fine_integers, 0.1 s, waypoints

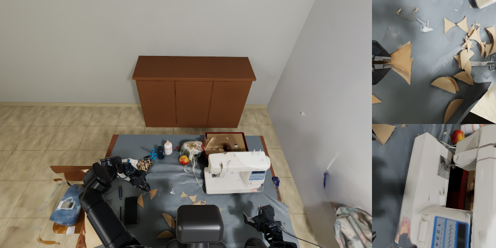R 259 -324 166, 79 22 -57, 27 -96 0, 107. L 400 274 91, -32 -55 -77, -87 49 1, 5. Camera -80 44 1269, 65 0 -76, 1 -100 1
25931,-32434,16575,-26590,-3617,-13828,10660,39963,27414,9087,12702,-21636,4402,503

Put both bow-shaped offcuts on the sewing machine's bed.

25931,-32434,16574,-26590,-3617,-13828,10660,40105,27081,9339,12577,-21651,4593,0
